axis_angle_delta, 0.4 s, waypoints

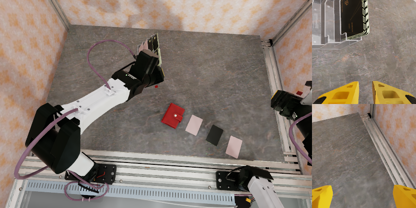R 252 -372 281, 77 -26 -58, -32 -95 0, 66. L 396 61 147, 61 -35 -72, 11 -86 50, 15. Camera 8 51 780, 37 1 -93, 6 -100 1

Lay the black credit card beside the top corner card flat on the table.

right position: 0.0 0.0 0.0; gripper: 6.6
left position: 18.0 3.5 0.4; rotation: 0.54 -0.45 0.70 3.8; gripper: 1.5
